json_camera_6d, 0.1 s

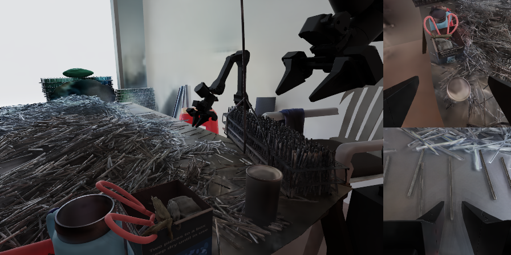R 19 -11 1191, -47 83 -29, -72 -17 67, 21. L 194 -64 417, -72 69 -2, -27 -26 93, 86. Camera 332, 0 -96 -27
{"right": {"position": [0.019, -0.011, 1.191], "rotation": [-0.511, -0.524, -0.682, -0.721, -0.170, 0.671], "gripper": 0.021}, "left": {"position": [0.194, -0.064, 0.417], "rotation": [-0.638, -0.676, -0.369, -0.266, -0.256, 0.929], "gripper": 0.086}}

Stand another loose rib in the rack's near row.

{"right": {"position": [0.018, -0.009, 1.190], "rotation": [-0.509, -0.524, -0.683, -0.721, -0.174, 0.670], "gripper": 0.021}, "left": {"position": [0.194, -0.065, 0.417], "rotation": [-0.638, -0.676, -0.370, -0.267, -0.256, 0.929], "gripper": 0.086}}
